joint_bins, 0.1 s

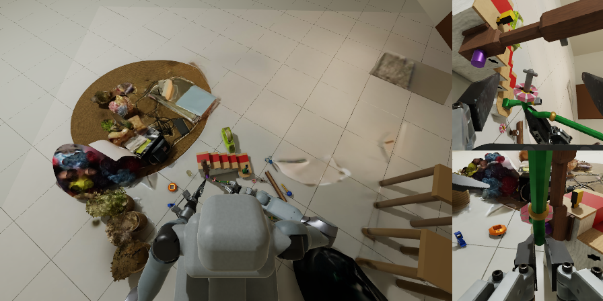R joints -58 43 -29 102 24 12 -11, 327 49 257, 41 87 -26, 91 -42 4, 10. L joints 118 -65 -27 -124 -82 0 9, 308 151 314, 90 -34 -29, 15 -38 91, 79. Camera 27 25 1453, 41 -1 -91, 0 -100 2

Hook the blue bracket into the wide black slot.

125 133 131 122 149 126 125 0 118 129 133 143 151 117 134 200
